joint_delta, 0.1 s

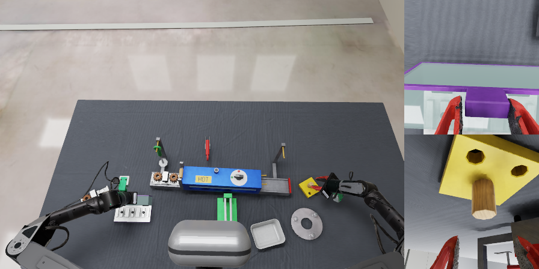R joints 17 106 -94 -153 41 -58, 446 -490 78, 37 44 -82, -77 64 -1, 42. L joints -24 112 -46 36 76 -70, 382 344 115, 33 0 -94, -2 -100 -1, 30. Camera 62 -3 1261, 48 2 -88, -1 -100 -2

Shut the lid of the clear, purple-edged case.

R500500500500500500501 L517472538537488486498
